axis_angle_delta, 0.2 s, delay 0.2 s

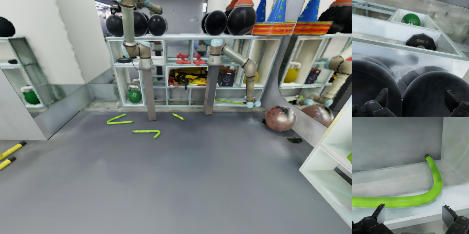R 54 -969 41, 86 -25 -45, -33 -94 -11, 88. L 373 590 1046, 49 0 -87, 1 100 1, 88. Camera -1538 341 971, 83 -15 -54, -18 -98 -1

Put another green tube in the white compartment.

right position: -11.0 4.7 5.7; rotation: 0.31 -0.65 -0.69 42.3; gripper: 8.7
